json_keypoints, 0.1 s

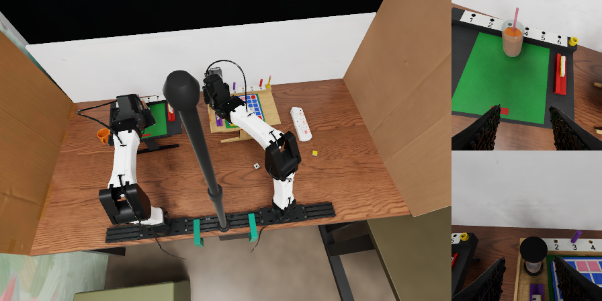R 500 -13 305, 90 10 -43, 10 -100 -2, 47. L 403 283 268, 71 6 -71, 21 -97 13, 45. Camera -194 -10 1011, 48 -3 -88, -10 -99 -2
{"right": {"points": [391.9, -24.8, 355.9, 496.7, 19.9, 305.3, 503.0, -46.6, 303.9]}, "left": {"points": [318.0, 275.3, 352.8, 409.5, 250.9, 272.3, 395.8, 314.1, 264.0]}}

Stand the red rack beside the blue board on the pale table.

{"right": {"points": [397.0, 46.8, 340.0, 505.6, 89.7, 297.0, 509.9, 23.8, 292.9]}, "left": {"points": [253.3, 322.8, 355.1, 353.8, 298.4, 285.9, 342.1, 362.8, 277.6]}}
